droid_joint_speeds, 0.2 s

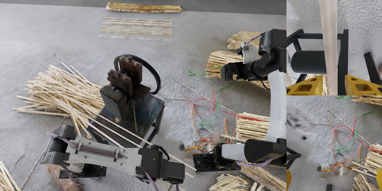R joints -12 76 98 -83 -5 -10, 274 -353 597, 49 -1 -87, -1 -100 1, 94. L joints -101 96 80 -75 -10 26, -25 12 418, 19 -2 -98, -79 59 -16, 24. Camera -136 40 1144, 52 -2 -86, -4 -100 0

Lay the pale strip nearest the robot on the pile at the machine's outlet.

[0.00, 0.00, 0.00, 0.00, 0.00, 0.00, 0.00, 0.00, -0.01, -0.01, 0.00, 0.00, 0.00, 0.75]
